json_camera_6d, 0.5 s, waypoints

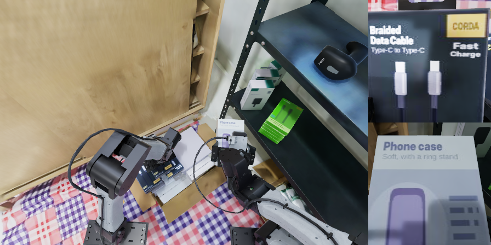R 169 79 761, 8 -53 84, 100 4 -7, 96. L -121 164 935, -22 27 94, 84 -44 33, 87. Camera 1226, 2 -49 -87
{"right": {"position": [0.169, 0.079, 0.761], "rotation": [-0.004, -0.845, -0.535, 0.997, 0.040, -0.071], "gripper": 0.096}, "left": {"position": [-0.121, 0.164, 0.935], "rotation": [-0.497, -0.858, 0.129, 0.838, -0.437, 0.326], "gripper": 0.087}}

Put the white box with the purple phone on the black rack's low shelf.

{"right": {"position": [0.335, 0.116, 0.721], "rotation": [0.282, -0.770, -0.572, 0.806, 0.514, -0.294], "gripper": 0.074}, "left": {"position": [0.042, 0.102, 1.027], "rotation": [-0.497, -0.859, 0.124, 0.830, -0.429, 0.356], "gripper": 0.061}}
